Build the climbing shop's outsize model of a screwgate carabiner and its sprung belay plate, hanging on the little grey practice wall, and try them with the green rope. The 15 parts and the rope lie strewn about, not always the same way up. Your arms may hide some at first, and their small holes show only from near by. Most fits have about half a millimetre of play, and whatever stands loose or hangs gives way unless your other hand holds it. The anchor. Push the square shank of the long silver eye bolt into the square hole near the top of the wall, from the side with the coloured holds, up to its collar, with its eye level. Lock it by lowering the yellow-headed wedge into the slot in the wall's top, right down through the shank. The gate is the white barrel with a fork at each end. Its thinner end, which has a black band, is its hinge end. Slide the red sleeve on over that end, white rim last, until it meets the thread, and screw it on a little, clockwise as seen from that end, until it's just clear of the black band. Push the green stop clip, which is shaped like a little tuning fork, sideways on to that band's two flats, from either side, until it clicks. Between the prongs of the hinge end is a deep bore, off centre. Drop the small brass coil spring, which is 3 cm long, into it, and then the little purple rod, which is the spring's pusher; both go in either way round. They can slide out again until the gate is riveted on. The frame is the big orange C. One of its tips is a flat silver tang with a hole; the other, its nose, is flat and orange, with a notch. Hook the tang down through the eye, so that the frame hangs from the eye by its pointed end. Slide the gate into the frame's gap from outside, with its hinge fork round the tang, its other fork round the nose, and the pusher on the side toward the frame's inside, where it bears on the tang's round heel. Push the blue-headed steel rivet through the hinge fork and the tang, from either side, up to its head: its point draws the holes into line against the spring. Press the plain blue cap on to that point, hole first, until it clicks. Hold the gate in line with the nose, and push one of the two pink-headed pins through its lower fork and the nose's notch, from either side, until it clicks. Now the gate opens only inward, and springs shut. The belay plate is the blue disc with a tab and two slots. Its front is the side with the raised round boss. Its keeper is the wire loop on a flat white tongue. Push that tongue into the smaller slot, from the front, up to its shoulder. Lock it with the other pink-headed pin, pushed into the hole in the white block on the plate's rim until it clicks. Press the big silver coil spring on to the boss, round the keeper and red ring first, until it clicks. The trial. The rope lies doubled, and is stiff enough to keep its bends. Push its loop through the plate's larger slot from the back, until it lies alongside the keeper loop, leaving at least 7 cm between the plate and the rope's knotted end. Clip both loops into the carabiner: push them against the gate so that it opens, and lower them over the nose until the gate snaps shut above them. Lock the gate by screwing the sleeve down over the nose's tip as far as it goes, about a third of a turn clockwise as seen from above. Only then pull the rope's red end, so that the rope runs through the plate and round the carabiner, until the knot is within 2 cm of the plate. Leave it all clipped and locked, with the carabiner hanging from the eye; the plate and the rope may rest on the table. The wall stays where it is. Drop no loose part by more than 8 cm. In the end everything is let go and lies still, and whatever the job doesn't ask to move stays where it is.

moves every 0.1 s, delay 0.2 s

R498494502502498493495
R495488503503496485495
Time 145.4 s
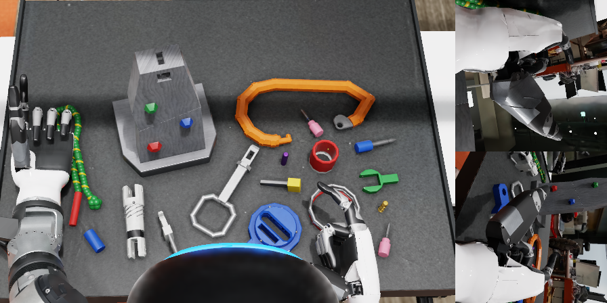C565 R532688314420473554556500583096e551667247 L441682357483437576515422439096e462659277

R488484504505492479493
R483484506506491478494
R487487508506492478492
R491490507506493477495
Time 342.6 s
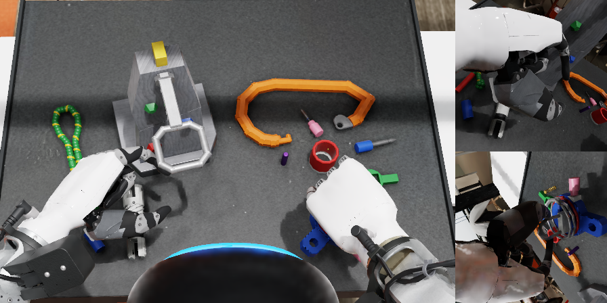C565 R546688315522591534428492569035e587632257 L489679320590540514504525403037e449662244

R503508491500498495490
R503507492500498496490
R504507492500499496490
R504508492500499495490e499506493
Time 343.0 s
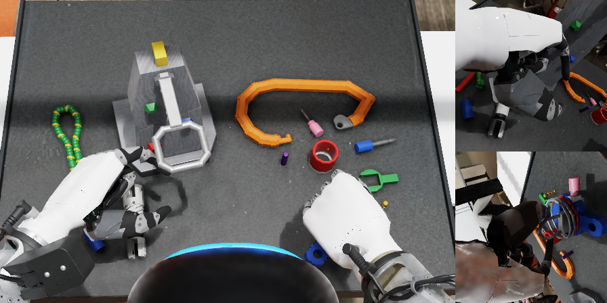C565 R546690313527589537425496566035e587633256 L489679320590540514504525403037e449662244

R504507494500499496490
R504504497500500497490
R506500501
R505501500
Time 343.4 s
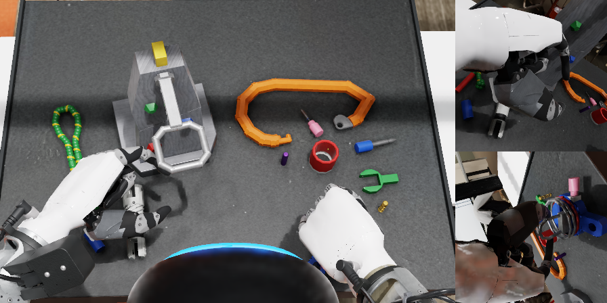C565 R545692310529588538422498563035e587635254 L489679320590540514504525403037e449662244

R505501499
R505501499
R505501499
R505501499
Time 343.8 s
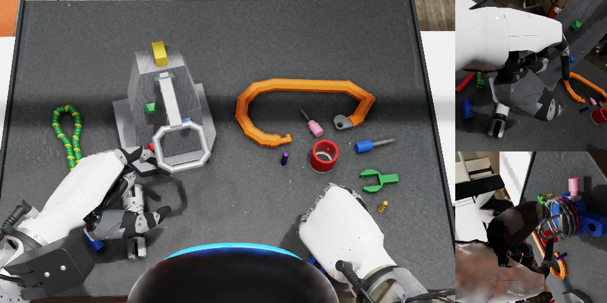C565 R545692311529588538422498563035e587635254 L489679320590540514504525403037e449662244

R505501499
R504501500
R504501500
R505504500
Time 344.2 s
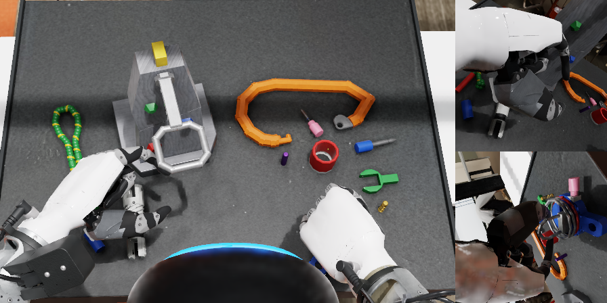C565 R546692310530588538423499563035e586635254 L489679320590540514504525403037e449662244

R505507500500502500490
R506509500
R505508500501502500490
R505508499
R504508499
